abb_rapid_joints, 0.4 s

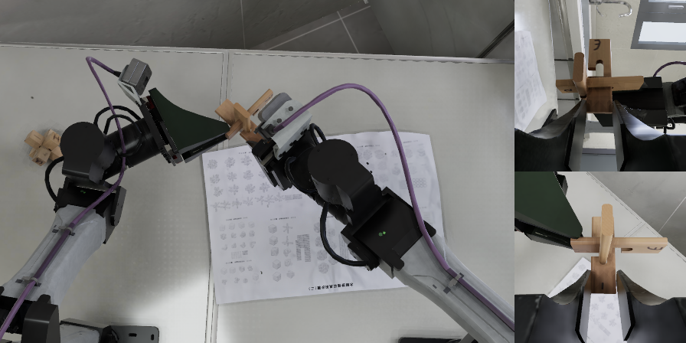R joints 46 91 71 -2 -3 0, 331 46 231, 60 70 -38, 75 -66 -2, 27. L joints -8 89 39 49 53 -90, 341 105 232, 48 -87 -1, 3 0 100, 27. Camera 146 42 1028, 17 1 -99, 4 -100 0
T_ROB_R: MoveAbsJ [45.9,90.8,70.6,-2.1,-2.9,0.0], vmax, fine, tool0;
T_ROB_R: g_MoveTo 26.9;
T_ROB_L: MoveAbsJ [-8.0,89.0,39.0,49.0,53.3,-90.5], vmax, fine, tool0;
T_ROB_L: g_MoveTo 27.1;

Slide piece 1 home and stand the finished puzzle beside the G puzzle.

T_ROB_R: MoveAbsJ [45.6,92.3,70.3,-2.0,-2.5,0.0], vmax, fine, tool0;
T_ROB_R: g_MoveTo 0.0;
T_ROB_L: MoveAbsJ [-8.1,88.6,38.5,49.0,53.4,-90.5], vmax, fine, tool0;
T_ROB_L: g_MoveTo 0.0;
